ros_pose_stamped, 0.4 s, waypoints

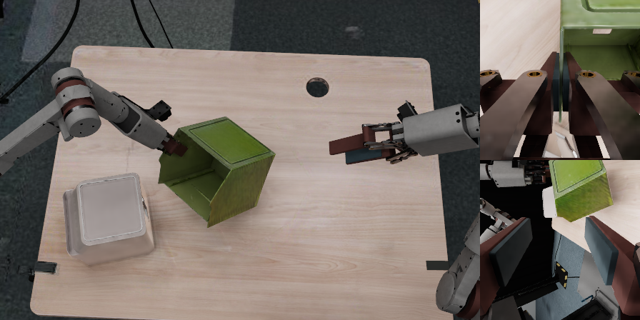R 465 -162 318, 1 83 -56, 10 -56 -82, 48. L 541 117 139, 10 -41 -91, -67 -70 24, 2. Camera 64 -17 1205, 39 2 -92, 4 -100 0
right_pose: {position: {x: 0.4646, y: -0.1623, z: 0.3182}, orientation: {x: -0.882, y: -0.045, z: -0.027, w: 0.469}}
right_gripper: {position: 0.0485}
left_pose: {position: {x: 0.5415, y: 0.1173, z: 0.1394}, orientation: {x: 0.915, y: -0.342, z: 0.122, w: 0.176}}
left_gripper: {position: 0.0019}

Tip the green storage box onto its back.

right_pose: {position: {x: 0.4644, y: -0.1594, z: 0.3162}, orientation: {x: -0.881, y: -0.043, z: -0.028, w: 0.470}}
right_gripper: {position: 0.0500}
left_pose: {position: {x: 0.5243, y: 0.1064, z: 0.1486}, orientation: {x: 0.954, y: -0.267, z: 0.020, w: 0.134}}
left_gripper: {position: 0.0000}
